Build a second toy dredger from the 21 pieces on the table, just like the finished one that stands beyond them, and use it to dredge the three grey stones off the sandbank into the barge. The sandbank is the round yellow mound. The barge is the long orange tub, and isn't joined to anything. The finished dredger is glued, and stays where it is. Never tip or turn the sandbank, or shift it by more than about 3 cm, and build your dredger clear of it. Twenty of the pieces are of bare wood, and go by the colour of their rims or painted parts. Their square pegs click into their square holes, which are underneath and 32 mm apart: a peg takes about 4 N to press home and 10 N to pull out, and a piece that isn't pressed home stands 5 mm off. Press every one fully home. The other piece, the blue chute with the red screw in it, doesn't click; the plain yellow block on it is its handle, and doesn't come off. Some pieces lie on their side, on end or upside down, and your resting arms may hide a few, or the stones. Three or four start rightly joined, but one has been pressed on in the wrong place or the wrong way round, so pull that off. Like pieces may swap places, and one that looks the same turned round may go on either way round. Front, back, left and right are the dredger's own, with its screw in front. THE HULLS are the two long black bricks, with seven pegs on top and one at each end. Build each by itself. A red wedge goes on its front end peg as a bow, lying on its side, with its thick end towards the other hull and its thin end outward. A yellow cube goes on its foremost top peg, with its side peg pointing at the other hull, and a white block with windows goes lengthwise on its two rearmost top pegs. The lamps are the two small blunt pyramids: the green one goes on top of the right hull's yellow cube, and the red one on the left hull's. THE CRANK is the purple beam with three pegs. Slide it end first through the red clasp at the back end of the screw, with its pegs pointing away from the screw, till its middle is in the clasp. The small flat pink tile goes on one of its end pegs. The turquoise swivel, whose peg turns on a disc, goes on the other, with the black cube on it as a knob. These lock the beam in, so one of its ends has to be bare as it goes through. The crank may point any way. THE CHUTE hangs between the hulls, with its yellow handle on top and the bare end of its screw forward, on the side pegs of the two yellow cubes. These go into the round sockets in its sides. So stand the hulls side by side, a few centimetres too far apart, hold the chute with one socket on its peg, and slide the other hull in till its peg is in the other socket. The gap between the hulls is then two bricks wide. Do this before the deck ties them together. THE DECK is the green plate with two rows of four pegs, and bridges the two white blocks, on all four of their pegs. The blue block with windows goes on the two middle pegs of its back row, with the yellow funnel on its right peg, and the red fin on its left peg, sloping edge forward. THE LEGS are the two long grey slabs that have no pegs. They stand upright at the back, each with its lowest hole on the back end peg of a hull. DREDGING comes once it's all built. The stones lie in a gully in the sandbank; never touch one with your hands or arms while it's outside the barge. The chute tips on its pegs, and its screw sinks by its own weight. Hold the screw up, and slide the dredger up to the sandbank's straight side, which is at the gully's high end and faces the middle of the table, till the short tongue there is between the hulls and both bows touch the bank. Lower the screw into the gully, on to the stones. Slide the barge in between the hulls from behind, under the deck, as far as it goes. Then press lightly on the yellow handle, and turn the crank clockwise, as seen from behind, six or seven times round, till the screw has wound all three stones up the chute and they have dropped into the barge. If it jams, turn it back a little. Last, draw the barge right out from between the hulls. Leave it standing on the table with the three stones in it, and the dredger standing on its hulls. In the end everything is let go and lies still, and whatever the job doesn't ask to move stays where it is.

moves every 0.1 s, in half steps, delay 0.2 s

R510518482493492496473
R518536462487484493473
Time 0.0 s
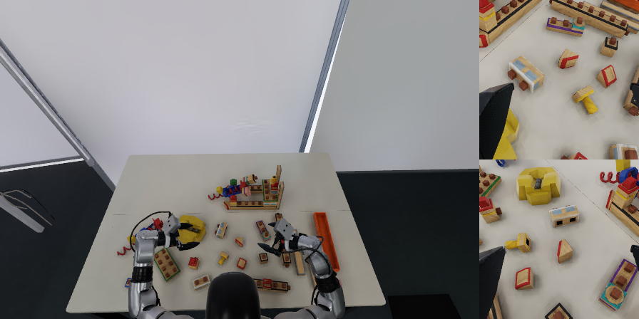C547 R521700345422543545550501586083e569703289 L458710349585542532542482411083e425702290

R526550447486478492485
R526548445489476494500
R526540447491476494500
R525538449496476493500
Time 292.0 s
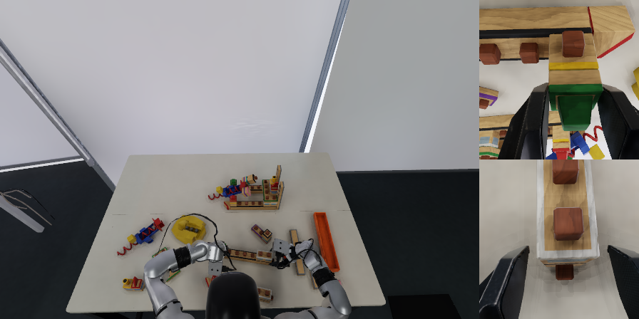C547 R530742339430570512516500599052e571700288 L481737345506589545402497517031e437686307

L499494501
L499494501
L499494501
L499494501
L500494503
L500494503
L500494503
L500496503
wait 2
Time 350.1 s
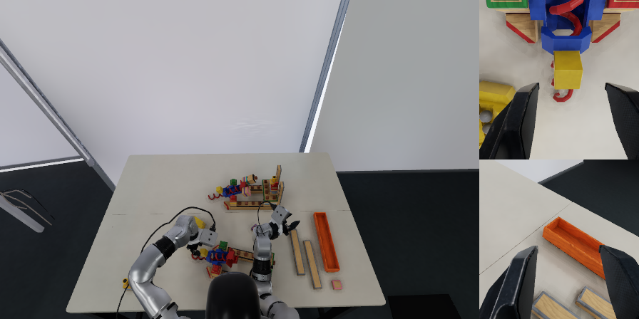C547 R553710364581531549557478421040e516714303 L463726339518598491476496403047e432671302

R419546488460496567500
R418544487462494567500
R416544488464492565500
R425540491468490561500
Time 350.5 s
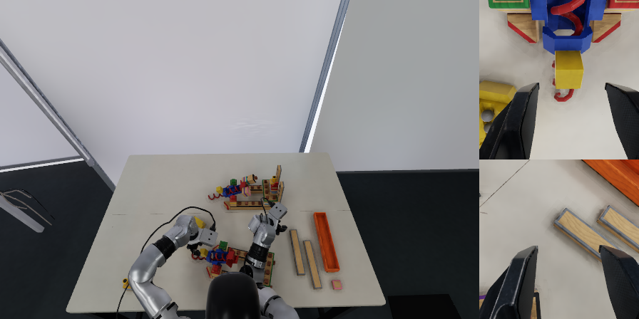C547 R542720362559574533563483424040e510701309 L463725339518598492476496403047e432670302

R433536493472492557500
R450524499481492545500
R463516506488492535500e526464517
R476498510497492517500e513470510
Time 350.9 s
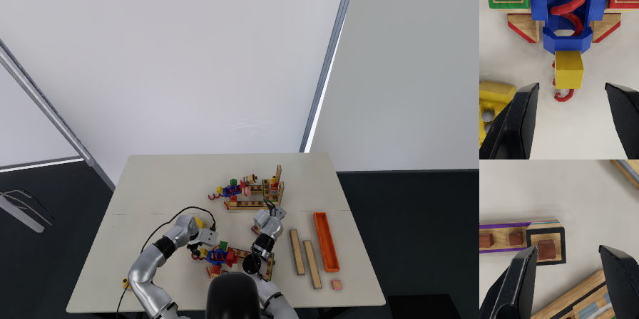C547 R533731359525596513568493427040e512693313 L463725339518598492476497403047e433670302

R487486510501492501500 Le504490501
R496482510506494494500 Le504490501
R497476514507494493500
R500474514508494491500 L499504499
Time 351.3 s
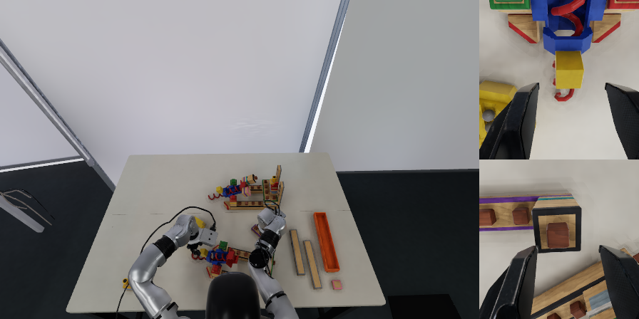C547 R529735358510599506569498428040e515690315 L464725339518598492476497403047e433670302

R500474514508494491500
R503478511507496493500
R501486507504498496500
R501492504
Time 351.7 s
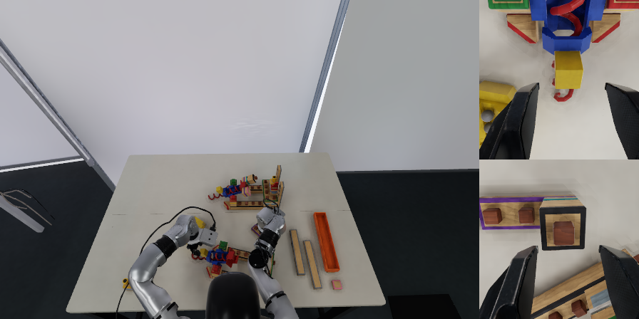C547 R529733359512599509571498429040e515689315 L463725339518598492476496403047e433669302

hold
hold
hold
hold
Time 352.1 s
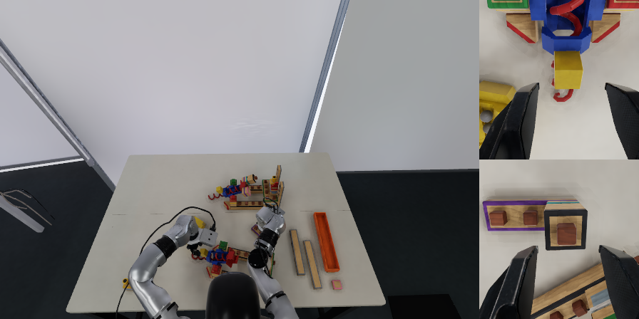C547 R529732360513599510571498430040e515689315 L463725339518598492476496403047e433669302

R501518501 L504520501504500499500
R503538506503502500500 L507540501507498496500
R506554506504502501500 L508552497
R506556506 L507550496
R501550507 L506540497
R501544507 L504534496
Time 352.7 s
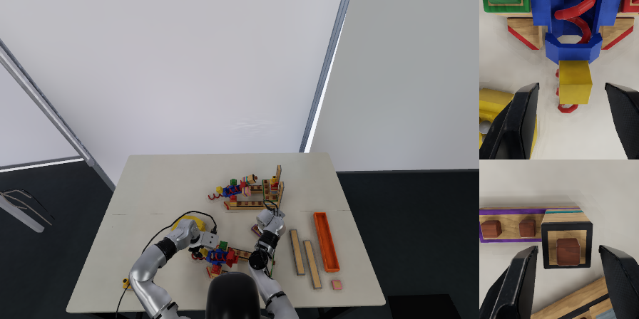C547 R530738360513599511570499429040e516692314 L465731339520598495477500403047e433671302

R503534506 L500520497
R503528503 L499510499
R501518499 L497506497
R500514497 L497506497
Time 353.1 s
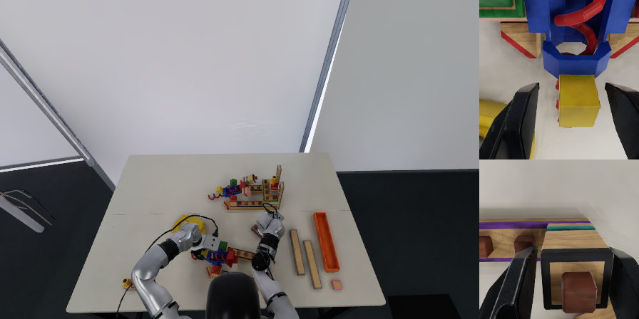C547 R530745362513598513571500429040e518696314 L466736339521598495477500403047e433673304

R500510494500500500479 L496504499499500501463
R500508497500500500479 L496504496499500501463
R504506496500502500488 L497504497499500501477
R501506496497502500489 L499502501501500501488
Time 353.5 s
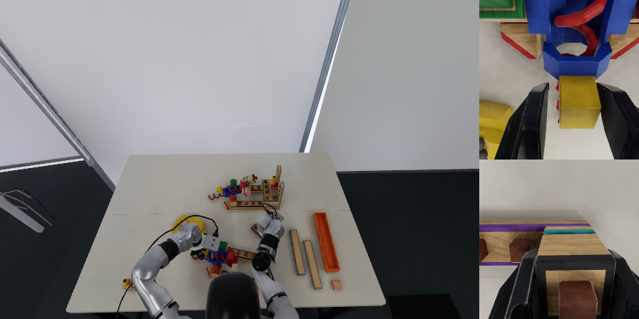C547 R530746362513598513571500430031e519697314 L466736339521598495477500403028e433674304

R503506494497502500489 L499502501501500501487
R501506496 L499502501500500500487
R500482497
R500460494
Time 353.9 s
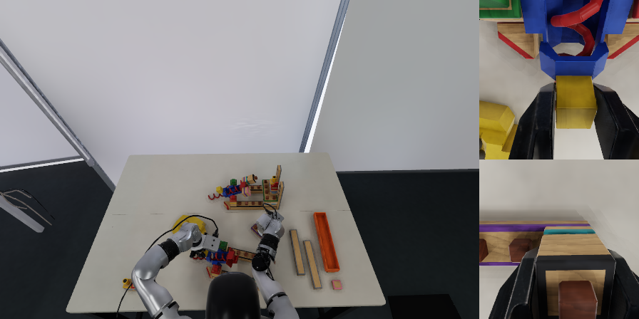C547 R530746362513598514571500430031e518697314 L466736339521598494477499403023e433674304

R509448508516494496490 L497508497
R513448524532488490490 L494514494496500499490
R539436549552480481490 L493520490494500497490
R559422566565474477490 L491524489491498497490
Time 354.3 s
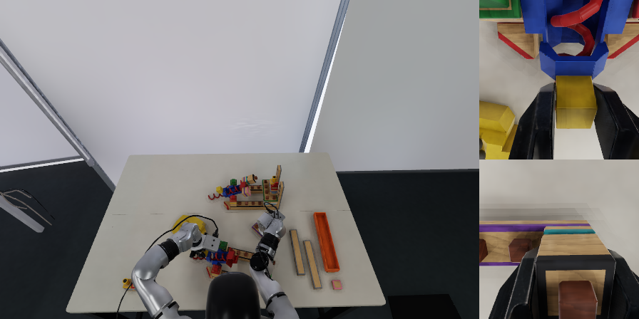C547 R531742361513598513571500429031e517695314 L466736339521598494476499403023e433674304

R561408574573466474490 L491524489493498499490
R553398577578460475490 L491522489493498501490
R532398565576450480490 L493522487493498501490
R516402549573444482490 L491522489493496501490
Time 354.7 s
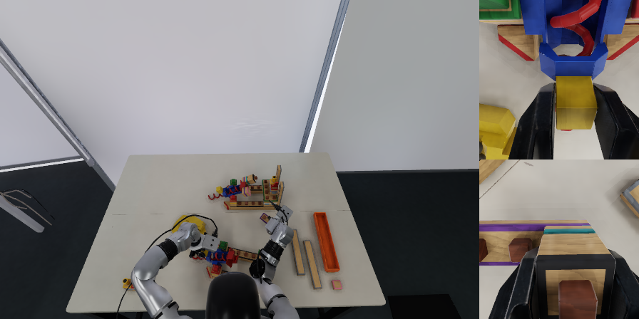C547 R542733370520584550581515443031e520704311 L466736339523597494475499403023e433674303

R486418520565434488490 L493522487493498501490
R467428499561428492490 L491522489494496503490
R445444471552422495490 L491522489494498503490
R429456452545418497490 L493522487494498503490
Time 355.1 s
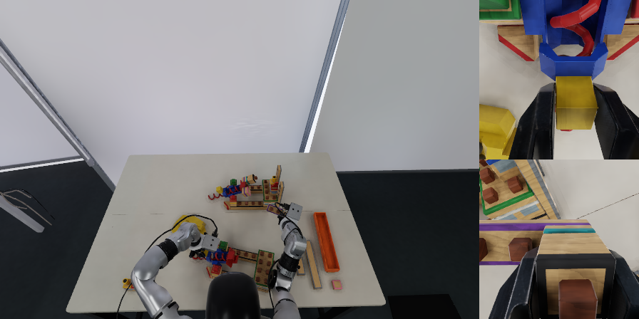C547 R549722376505557582595522479031e536714305 L466736339524597493475499403023e433674303

R419468437537416497490 L493522487494498503490
R417476433531416497490 L493522487494498503490
R416486431527416496490 L491522489494498503490
R419494431524416496490 L493522487494498503490
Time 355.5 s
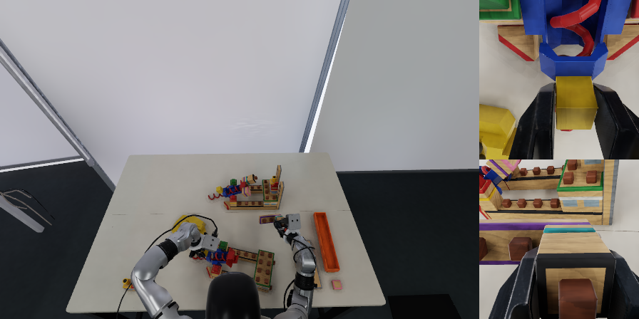C547 R539719367465540585594519530031e551720292 L466736339524597493475500403023e433674303

R423500433523418494490 L491522489494498503490
R430506434520420494490 L491522489494498503490
R444506442517430491490 L493522487494498503490
R456508451514438491490 L493522487494498503490
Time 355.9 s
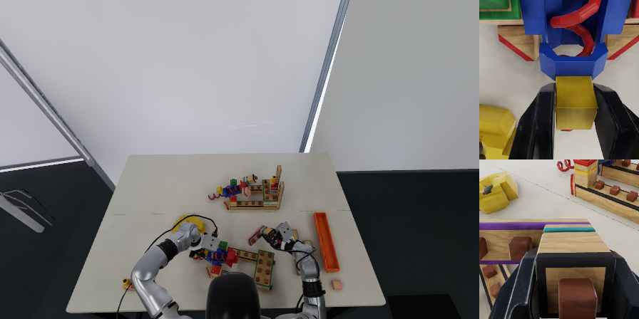C547 R523721355426533559565511575031e559719285 L466736339524597494475500403023e433674303

R470500462513452493490 L493522487494498503490
R483496472511460494490 L491522489494498503490
R497492486510480496490 L491522489494498503490
R506488500508494500490 L493522487494498503490
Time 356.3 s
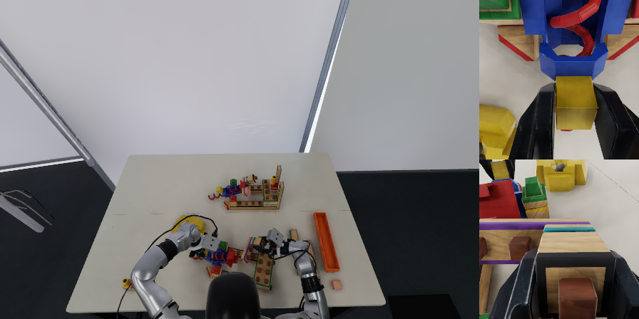C547 R514724346411534529532505595031e560717287 L466736339524597494475500403023e433674303

R510486507507502501490 L493522487494498503490
R511484508506504503490 L491522489494498503490
R511486511506504503490 L491522489493498501490
R510484510506504503490 L493522487493498501490
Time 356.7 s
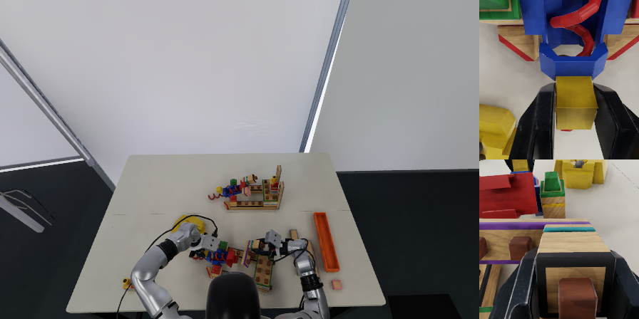C547 R512724344409535522524503597031e560716287 L466736339524597494475500403023e433674303

R510486510504504501490 L491522489494498503490
R506488506 L491522489494496503490
R503492503 L491522489494496503490
R501496501 L493522487494498503490
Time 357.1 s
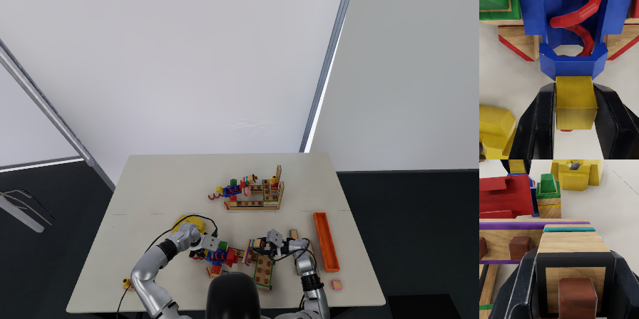C547 R514723345409534524526502597031e560716288 L466736339524597494475500403023e433674303

L493522487493498504490
L491522489493498504490
L491522489494496503490
L491520489494496503490
R493496516503498500506 L493522487494498503490
R488490530504494499500 L493522487494498503490
R479490544504490496500 L493522487494498503490
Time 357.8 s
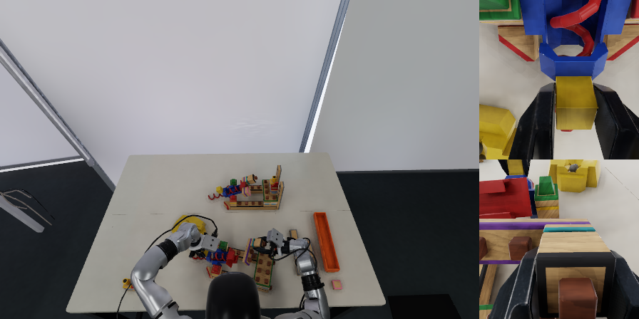C547 R514722345409534524526501597031e560715289 L466736339524597494475500403023e433674303

R476496550501488496500 L493522487493498504490
R468506547500492497500 L491522489493498504490
R462516541 L491522489494496503490
R458526523 L491520489494496503490
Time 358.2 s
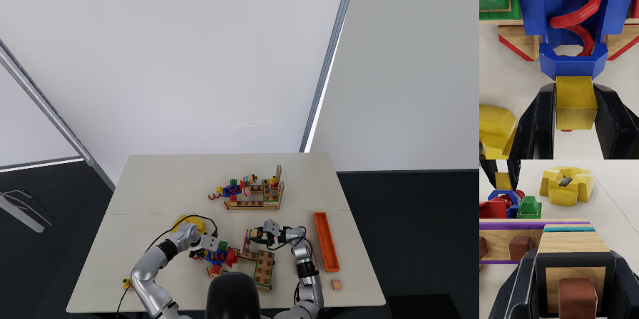C547 R510718354408533521521496598031e556712297 L466736339524597494475500403023e432674303

R458528512 L494520489494498503490
R469522500 L493522487493498504490
R477514497 L491522489493498504490
R484508493 L491520489494498503490
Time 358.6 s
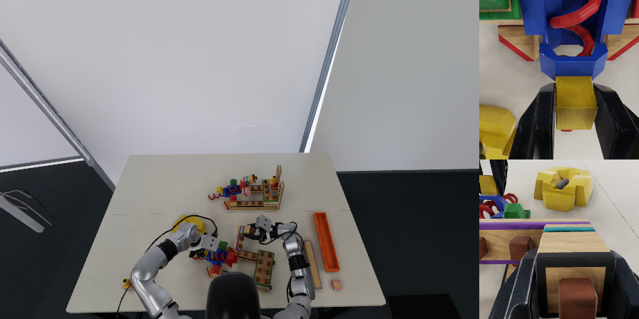C547 R503721357408534519520498598031e551712302 L466736339524597494475500403023e432674303

R486508489e506500494 L491520489494496503490
R489506486e510502493 L493522487494498503490
R489504480 L493522487493498504490
R489504480 L491522489493498504490
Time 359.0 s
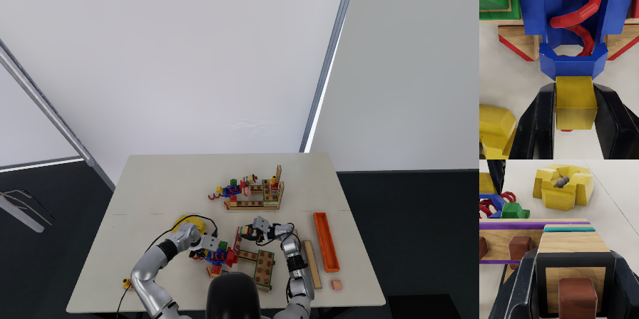C547 R502722357408535520520496598031e551713301 L466736339524597494475500403023e432674303

R491506480 L491522489494496503490
R490500485 L491520489494498503490
R487496487 L494520489494498503490
R489498486 L493522487493498504490
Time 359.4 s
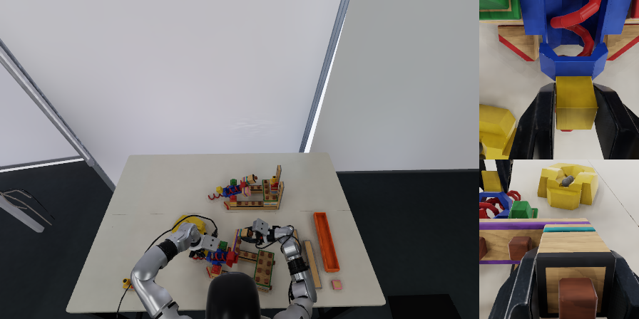C547 R501723355408535520520496598031e552713299 L466736339524597494475500403023e432674303

R494504486 L493522487493498504490
R496504484 L491520489494498503490
R494502483 L491520489494498503490
R493502485 L494520489494498503490
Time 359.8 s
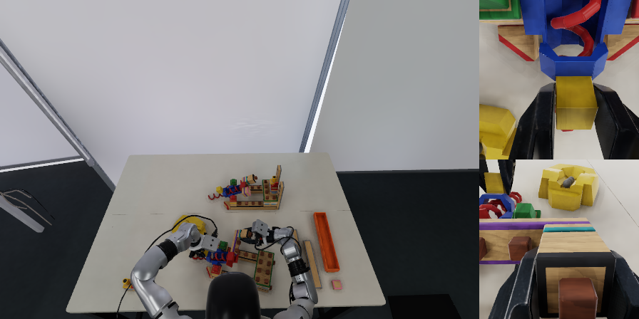C547 R501722354409535521521496598031e553714299 L466736339524597494475500403023e432674303

R493502487497496500500 L493520487493498504490
R491504489496494501500 L493520487493498504490
R490504487496494501500 L491520489494498503490
R491504489496494501500 L491520489494498503490
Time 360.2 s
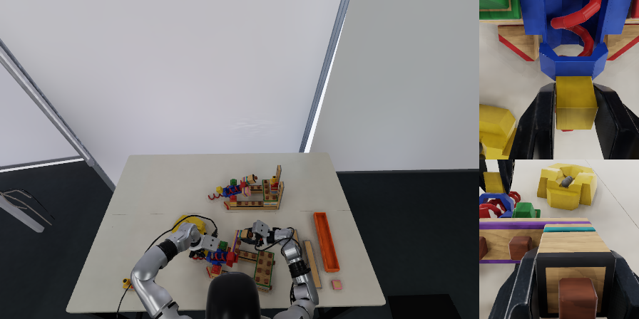C547 R501722354409535523522495597031e553714298 L466736339524597494475500403023e432674303

R494504492 L494520489494498503490
R496502493 L493520487493498504490
R496502496 L493520487493498504490
L491520489494498503490
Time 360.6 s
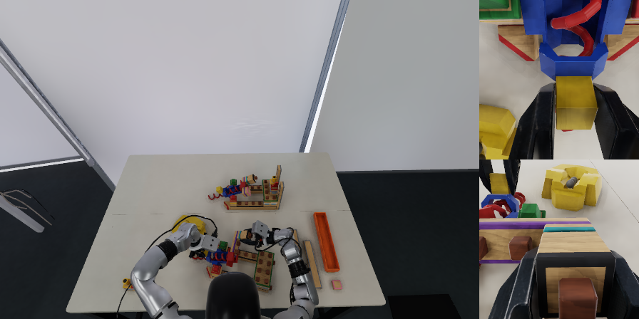C547 R501722352409535520520496598031e553714298 L466736339524597494476500403023e432674303

L491520489494498503490
L494520489494498503490
L493520487493498504490
L493520487493498504490
R499498501509498503500 L494514492496498501506
R499494501517496506500 L497508497499500501500
R496490501527490501500 L499506499
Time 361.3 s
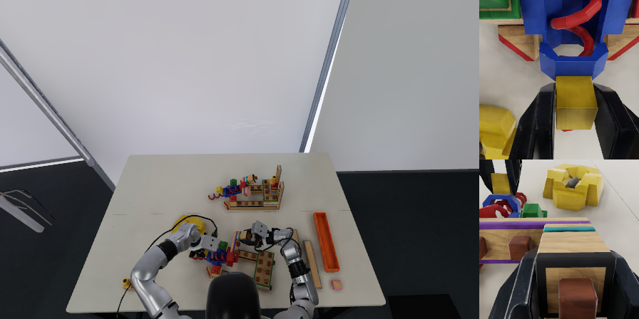C547 R500722352408535520520496598031e553714298 L466736339524597494476500403023e432674303

R494488500530488496500 L500504500500500500500
R494490497523490494500
R493494496517492494500 L499504499
R496498493511496494500 L499504499
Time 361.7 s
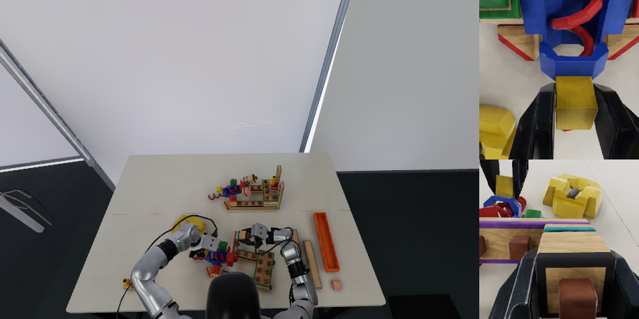C547 R499720352407531519514484598031e553715298 L466736339524597494476500403023e433674303

R497500489507498493500 L500504500
R497504483504500499500 L497504500
R498508484500500503500 L499504499
R501508487 L499504499
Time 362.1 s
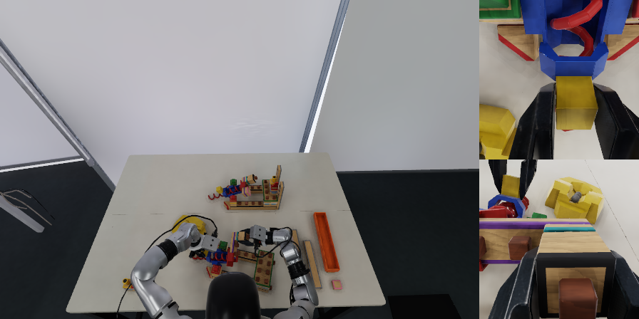C547 R498719350407532518511477597031e553715297 L466736339524597494476500403023e432674303

R500508486 L497504500
R498508482496502499500 L499504499
R498508487 L499504499
R499506493 L499504499
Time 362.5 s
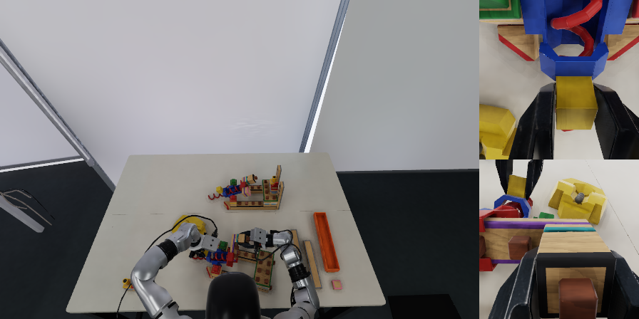C547 R498720348407531518511478597031e554716295 L466736339524597494475500403023e432674303

R500504500 L499504499
R500504500 L499504499
R501504501 L499504499
R501504501 L499504499
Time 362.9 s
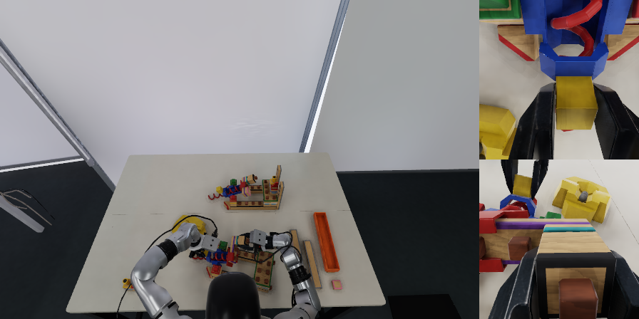C547 R498720347407531518512479597031e555716294 L466736339524597494475500403023e432674303

R501504501 L497504500
R501504501 L499504499
R501504501 L499504499
R501504501 L499504499
R501504501 L499504499
R501504501 L499504499
R501504501 L499504499
R501504501 L499504499
R500502494501502496507 L499504499
R498500487501500493500 L497504500
R497504483500502492500 L499504499
R501506484499504493500 L499504499
R503508483497504500500 L500504500
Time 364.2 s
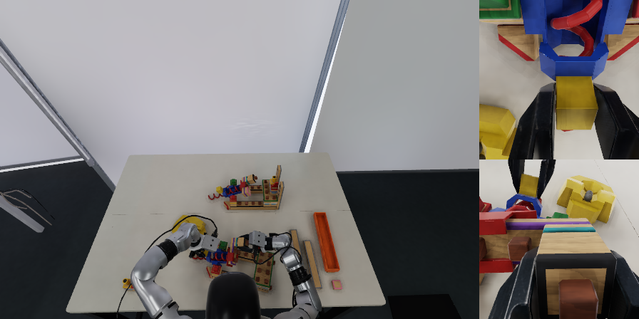C547 R497720345407534517510479597031e555716293 L466736339524597494475500403023e432674303

R503508480496502504500 L500504500
R503504491499504507500 L499504499
R503502491497504503500 L499504499
R501504490497506500500 L499504499
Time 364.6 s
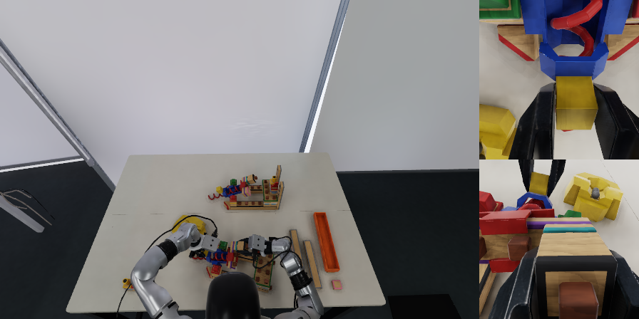C547 R497721341407534517511480597031e556717291 L466736339524597494475500403023e432674303

R503504489497504497500 L499504499
R503504491 L499504499
R503502491 L499504499
R504502493 L499504499
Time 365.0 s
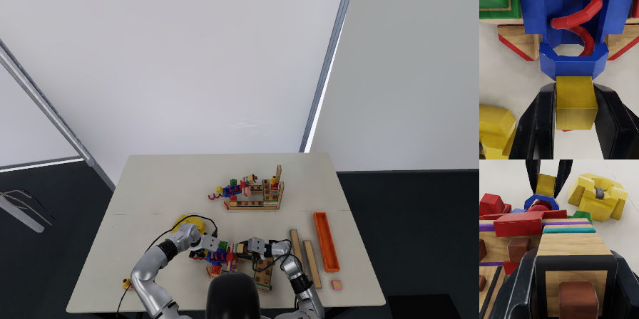C547 R497722339407533518512482598031e557718289 L466736339524597494475500403023e432674303

R503502494 L499504499
R503502494 L499504499
R504502496 L499504499
R504502496
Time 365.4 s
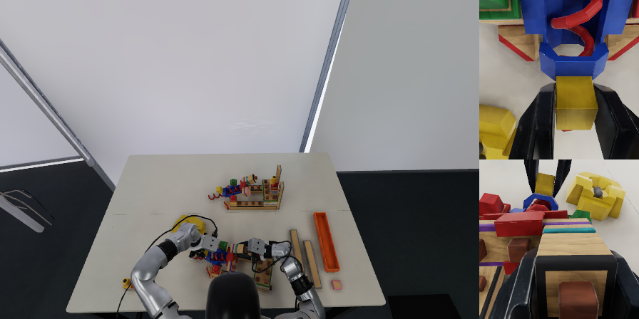C547 R497722339408534520514481597031e557718288 L466736339524597494475500403023e432674303

R503502497 L499504499
R503502497 L499504499
R503502497 L499504499
L499504499
L499504499
L499504499
L499504499
L499504499
R500500500500500500490 L499504499499498501490
L499504499
L496510496497498500490
L494516492494498500490
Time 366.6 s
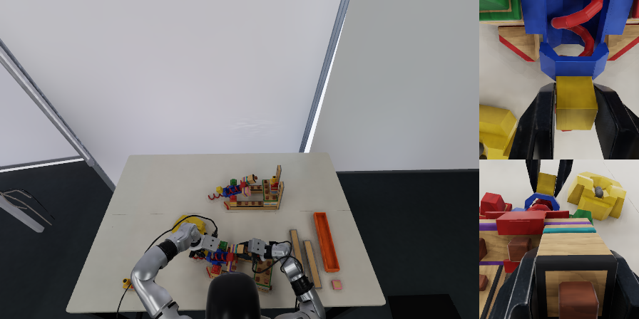C547 R497722339408534520514481597031e557718288 L466736339524597494475500403023e432675303

L493520490493498499490
L491526486491498497490
R500500500500500500514 L491526486491498497490
R500500500500500500507 L500500500500500500490
